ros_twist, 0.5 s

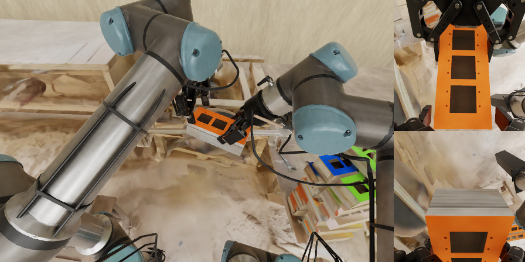R 314 -37 486, 22 51 -83, -91 42 2, 82. L 351 42 516, -13 -23 -97, -91 42 2, 88. Camera -71 37 896, 68 2 -73, 4 -100 1

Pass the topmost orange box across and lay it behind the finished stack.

right_twist: {linear: {x: 0.000, y: 0.000, z: 0.000}, angular: {x: 0.00, y: 0.00, z: 0.00}}
right_gripper: {position: 0.070}
left_twist: {linear: {x: 0.014, y: 0.032, z: 0.026}, angular: {x: 0.00, y: 0.00, z: 0.00}}
left_gripper: {position: 0.088}
